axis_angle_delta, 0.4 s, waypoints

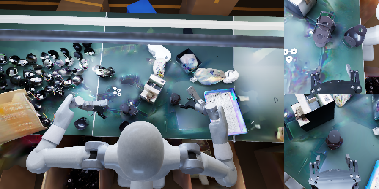R 343 -294 199, 42 37 -83, 61 -79 -4, 71. L 274 271 138, -4 -56 -82, -99 -10 11, 71. Camera 62 5 1277, 29 1 -96, 3 -100 0

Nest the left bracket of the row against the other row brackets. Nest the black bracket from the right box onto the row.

right position: 0.7 0.9 -5.4; rotation: 0.04 -0.53 -0.84 9.3
left position: -4.1 -6.6 -2.8; rotation: 0.04 -0.18 -0.98 32.2
